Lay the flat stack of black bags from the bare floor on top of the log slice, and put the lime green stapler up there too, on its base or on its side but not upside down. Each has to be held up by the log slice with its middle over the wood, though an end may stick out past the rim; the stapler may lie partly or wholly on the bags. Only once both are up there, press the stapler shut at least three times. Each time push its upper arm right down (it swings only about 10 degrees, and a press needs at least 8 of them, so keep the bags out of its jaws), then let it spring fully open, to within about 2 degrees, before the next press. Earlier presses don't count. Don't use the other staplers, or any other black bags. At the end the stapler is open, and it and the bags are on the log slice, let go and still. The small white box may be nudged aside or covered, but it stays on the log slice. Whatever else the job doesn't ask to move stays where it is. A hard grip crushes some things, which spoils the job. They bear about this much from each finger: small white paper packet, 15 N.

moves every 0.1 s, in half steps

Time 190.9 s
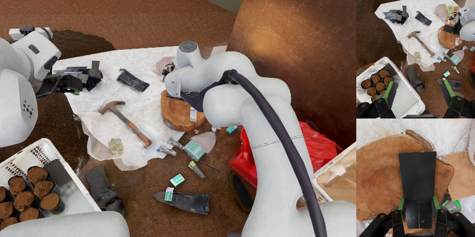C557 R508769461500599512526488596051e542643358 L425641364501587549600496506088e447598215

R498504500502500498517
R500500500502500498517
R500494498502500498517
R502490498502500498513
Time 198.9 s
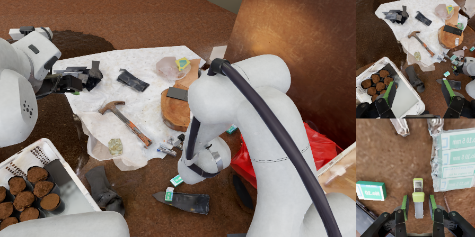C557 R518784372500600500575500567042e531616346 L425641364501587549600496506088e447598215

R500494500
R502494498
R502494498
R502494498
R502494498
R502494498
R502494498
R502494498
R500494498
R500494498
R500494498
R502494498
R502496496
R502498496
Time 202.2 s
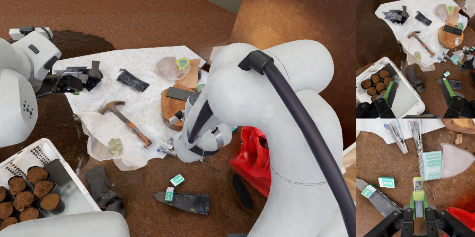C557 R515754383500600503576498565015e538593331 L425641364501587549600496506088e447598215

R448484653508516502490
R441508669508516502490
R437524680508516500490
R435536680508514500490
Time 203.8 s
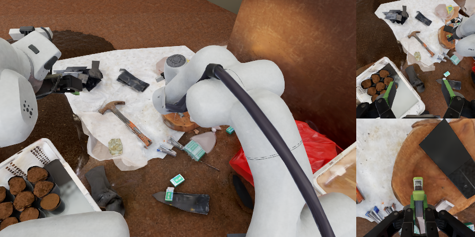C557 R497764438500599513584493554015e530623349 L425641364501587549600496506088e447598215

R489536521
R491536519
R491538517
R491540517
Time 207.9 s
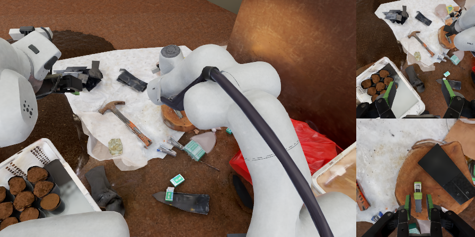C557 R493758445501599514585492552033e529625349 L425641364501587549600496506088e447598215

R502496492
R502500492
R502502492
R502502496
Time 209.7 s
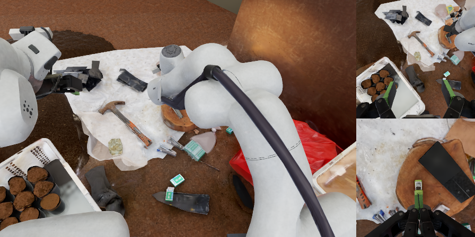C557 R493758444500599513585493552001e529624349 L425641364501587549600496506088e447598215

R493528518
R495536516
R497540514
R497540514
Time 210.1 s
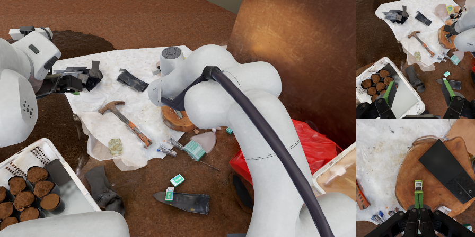C557 R493760444500599513585493552000e529625349 L425641364501587549600496506088e447598215

R497540514
R497538514
R497538512
R499540510
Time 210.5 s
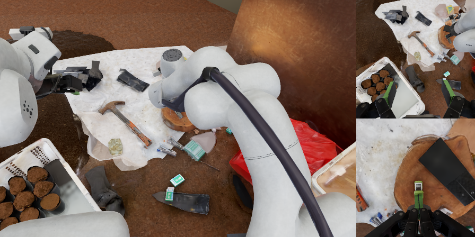C557 R494762444500599513585493552000e529626350 L425641364501587549600496506088e447598215

R499536510
R499532510
R497530512
R497528512
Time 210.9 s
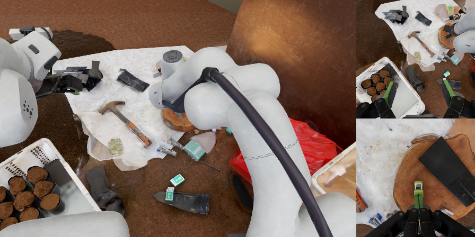C557 R494763443500599513585493552000e529627350 L425641364501587549600496506088e447598215

R497526512
R497526512
R497524510
R498520508
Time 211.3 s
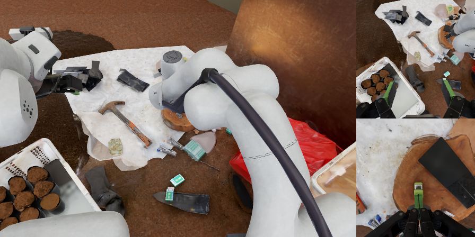C557 R494764444500599513585493552000e529628350 L425641364501587549600496506088e447598215

R498520506
R498520508
R507498490
R516476471
R516458469
R514440469
R505446484
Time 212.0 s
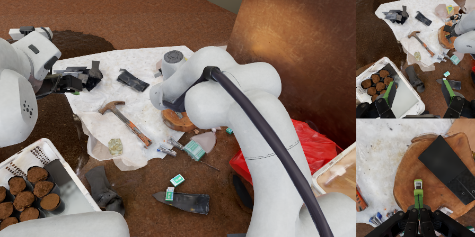C557 R494761443499599514585493552000e529625349 L425641364501587549600496506088e447598215

R498456498
R492484508
R493506510
R493516512
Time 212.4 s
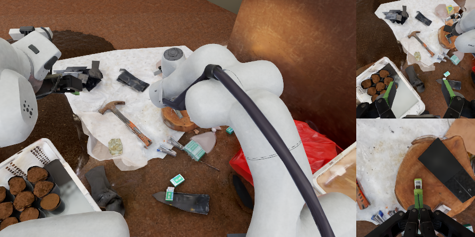C557 R494759443499599514585493552000e529624349 L425641364501587549600496506088e447598215

R493516514
R495520512
R496518508
R498518506
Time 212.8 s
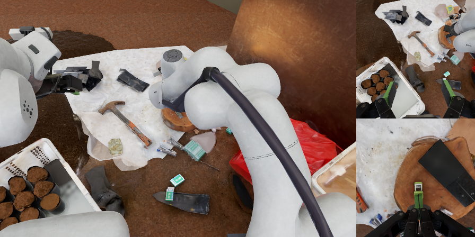C557 R493762444499599514585493552000e529627350 L425641364501587549600496506088e447598215

R500520504
R502522502
R502524502
R502520502
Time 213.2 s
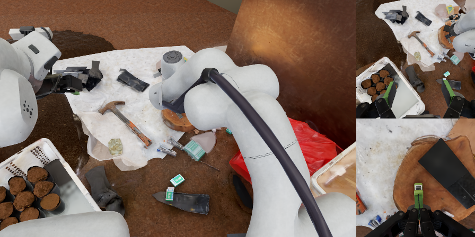C557 R494764444500599514585493552000e529628350 L425641364501587549600496506088e447598215

R502518502
R502518502
R502518502
R502518502
R502518502
R502518502
R502518502
R502518502
R509498485
R516478469
R516460467
R516440465
R507444482
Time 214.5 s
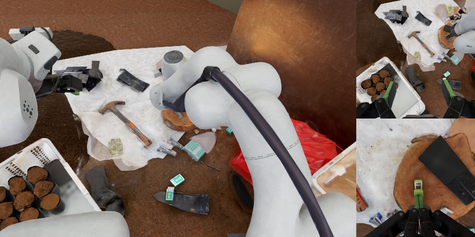C557 R494761443499599514585493552000e529626349 L425641364501587549600496506087e447598215

R498456498
R494484506
R492506508
R493518512
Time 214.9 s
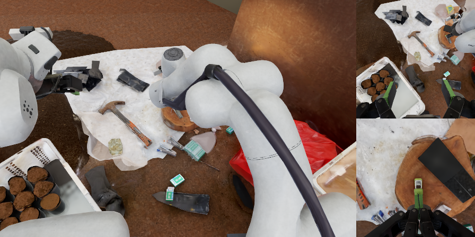C557 R494759443499599514585493552000e530624349 L425641364501587549600496506087e447598215

R493516514
R495520512
R499518510
R500518506
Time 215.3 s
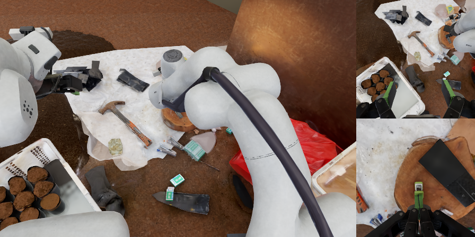C557 R493762444499599514585493552000e529627350 L425641364501587549600496506087e447598215

R502520504
R502522502
R502524502
R502520502
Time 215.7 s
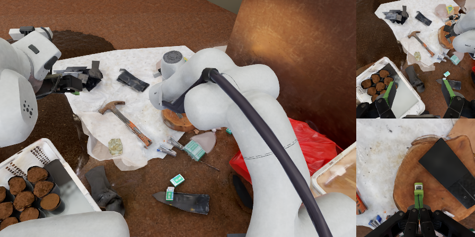C557 R493764444499599514585493552000e529628350 L425641364501587549600496506087e447598215

R502518502
R502518502
R502518504
R502518502
R502518502
R502518502
R502518502
R502518502
R509494487
R516472471
R518444465
R520418459
R525390447
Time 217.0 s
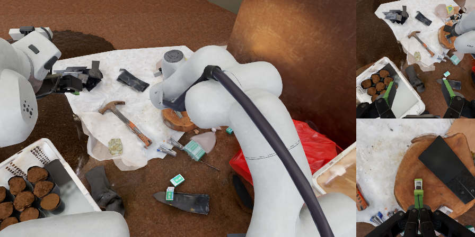C557 R494760442499599514586493551000e530623348 L425641364501587549600496506087e447598215

R529372436
R532362426
R536360418
R530394430
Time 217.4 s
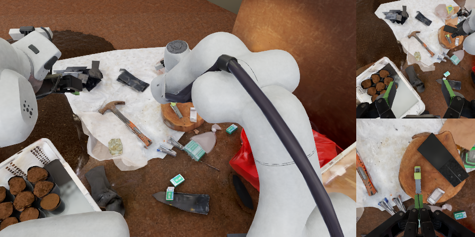C557 R497744437498599515586494551000e533609343 L425641364501587549600496506087e447598215

R523430443
R518462459498498494500
R513482471498498494500
R509488480498498494500
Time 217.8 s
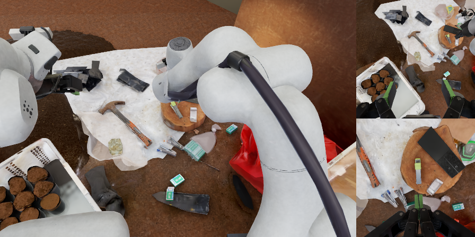C557 R499739432498599514586494551000e534603339 L425641364501587549600496506087e447598215

R507486484
R505484488
R506482492
R508486496
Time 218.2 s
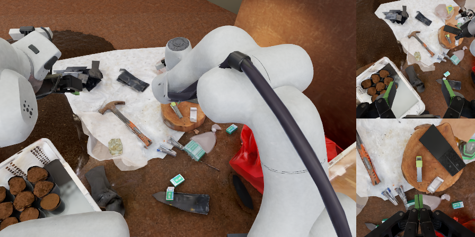C557 R498738431499599513585494552000e534602338 L425641364501587549600496506087e447598215

R508490498
R506498500
R502502500
R500506502
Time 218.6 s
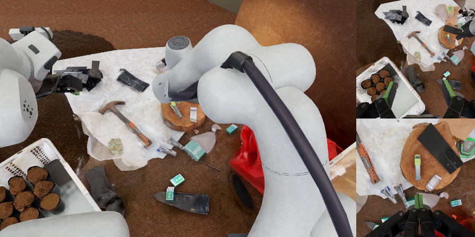C557 R500736430501599513585493551000e535600337 L425641364501587549600496506087e447598215

R498504502
R498504504
R498504504
R498504504
R498504504
R498504504
R498504504
R498504504
R498504504
R498504504
R498504504
R498504504
R498502504502500500540
R498502504502500500540
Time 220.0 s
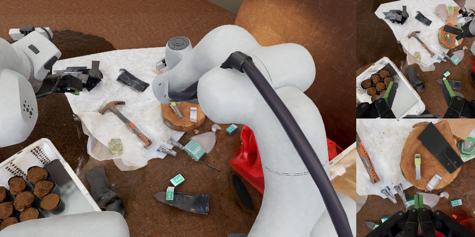C557 R500737430501599513585493551008e534601337 L425641364501587549600496506087e447598215

R498500506502500500540
R498500506502500502540
R498500504502500500540
R498500504500500500540
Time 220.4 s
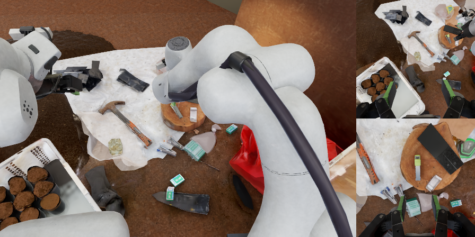C557 R500737431501599514585492551059e534601337 L425641364501587549600496506087e447598215

R500500502500500500535
R500500500500500500522
R500500500500500500509
hold
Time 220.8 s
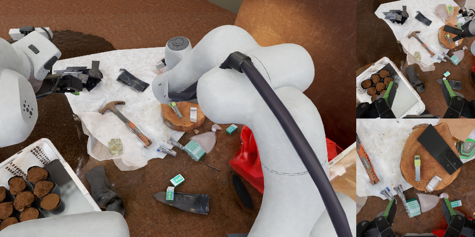C557 R499737431501599514585492551088e534601337 L425641364501587549600496506087e447598215

hold
hold
hold
hold
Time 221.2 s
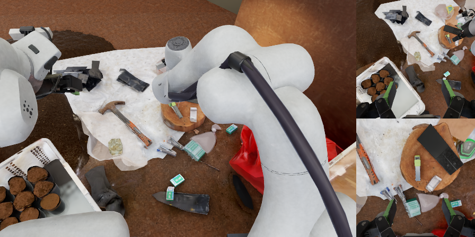C557 R499737431501599514585492551088e534601337 L425641364501587549600496506087e447598215

hold
hold
hold
hold
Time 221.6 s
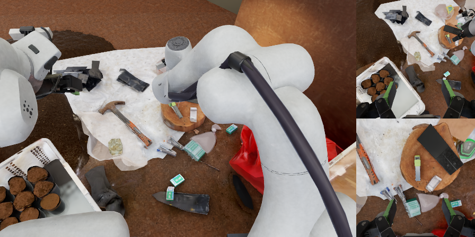C557 R499737431501599514585492551088e534601337 L425641364501587549600496506087e447598215

hold
hold
hold
hold
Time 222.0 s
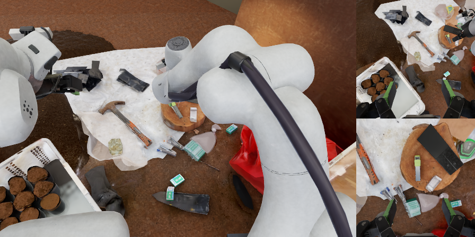C557 R499737431501599514585492551088e534601337 L425641364501587549600496506087e447598215

done
